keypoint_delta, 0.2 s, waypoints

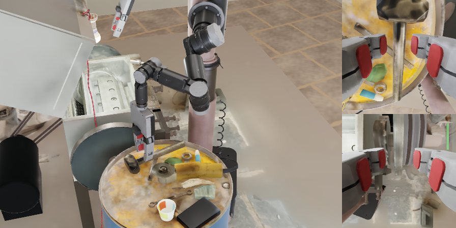R -344 1203 2379, -39 92 -9, -24 0 97, 62. L -121 1317 1412, 0 100 0, -49 0 87, 55. Base. Head 14 58. Camera 1378, 0 61 79, 100 0 0

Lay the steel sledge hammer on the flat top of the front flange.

R500500500499500504501500496 L501512503502500497497501505 B500500500 E499501
